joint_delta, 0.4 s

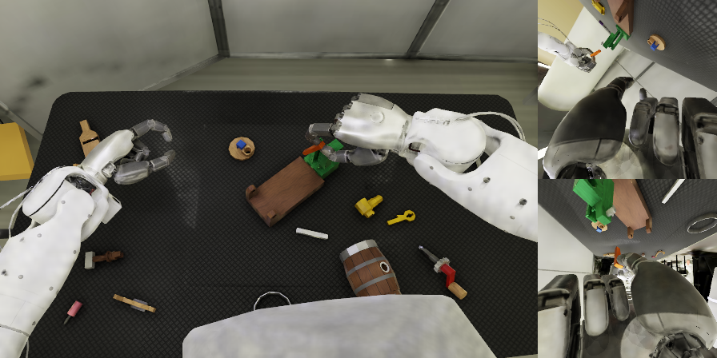R joints 87 -43 -9 80 -106 -17 24, 523 -35 190, 17 55 -82, -58 -61 -54, 6, tips -35 -90 193, -33 -99 192, -18 -77 99, 1 -78 93, 19 -85 82. L joints 27 -48 62 78 -87 7 11, 545 251 148, 28 -82 -50, 95 32 2, 23, tips -45 82 195, -44 112 196, -21 74 101, -1 77 95, 18 83 84. Camera 176 52 786, 42 0 -91, 1 -100 0

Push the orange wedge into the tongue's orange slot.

R585606486339482737546494t500501500 L500500500500500500500503t500500500i500500500l500500500
